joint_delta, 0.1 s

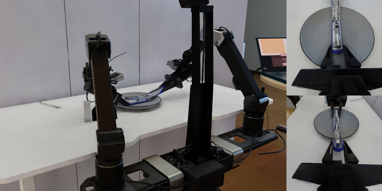R joints 6 128 -74 22 67 -75, 370 -141 50, 2 92 -40, 100 -1 1, 30. L joints -19 130 -76 9 -55 59, 369 64 17, -1 -84 -54, -100 2 -2, 35. Camera -647 646 386, 80 -53 -28, -55 -83 0

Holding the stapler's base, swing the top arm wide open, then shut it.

R505495472543476495489 L500500500500500500465
